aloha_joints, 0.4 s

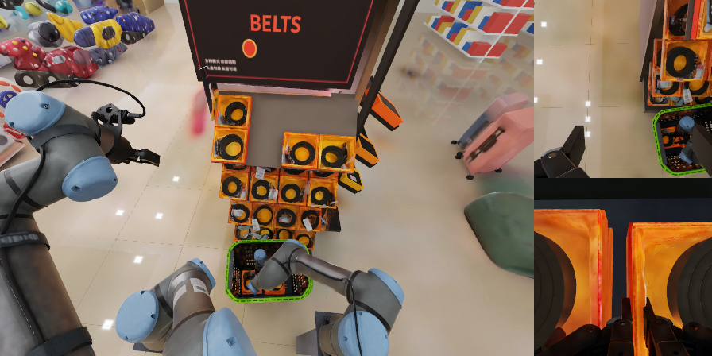R joints -38 -220 -36 -26 101 -138, 353 9 113, -28 -4 -96, -13 99 0, 10. L joints -45 -53 -110 -86 71 41, 369 364 1306, 48 1 -88, -1 -100 -2, 88. Camera -48 -45 1777, 64 4 -77, 8 -100 1
[-0.789, -0.924, -1.911, -1.493, 1.239, 0.713, 1.00, -0.665, -3.842, -0.628, -0.457, 1.762, -2.408, 0.12]

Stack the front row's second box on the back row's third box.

[-0.789, -0.924, -1.911, -1.493, 1.239, 0.713, 1.00, -0.665, -3.843, -0.627, -0.456, 1.762, -2.408, 0.27]
